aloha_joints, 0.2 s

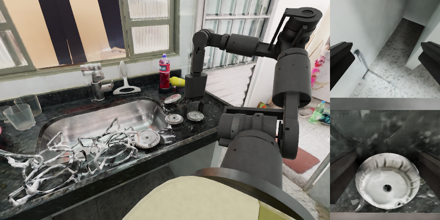R joints 76 30 -72 -81 119 95 39, 321 -653 6, 0 0 -100, -61 -79 0, 72. L joints -81 -90 104 -99 19 45 -21, 601 415 -353, 74 2 -67, 1 -100 -1, 78. Torso joints 31. Base. Head -57 32. Camera 87 -43 435, 46 -71 -53, -84 -54 0
[-1.408, -1.572, 1.821, -1.734, 0.324, 0.784, -0.369, 1.00, 1.326, 0.529, -1.263, -1.421, 2.077, 1.666, 0.681, 0.93, 0.031, 0.000, 0.000, 0.000, -0.999, 0.561]

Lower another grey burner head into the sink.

[-1.408, -1.572, 1.821, -1.734, 0.324, 0.784, -0.369, 1.00, 1.341, 0.563, -1.248, -1.377, 2.100, 1.718, 0.667, 0.87, 0.031, 0.000, 0.000, 0.000, -0.998, 0.560]
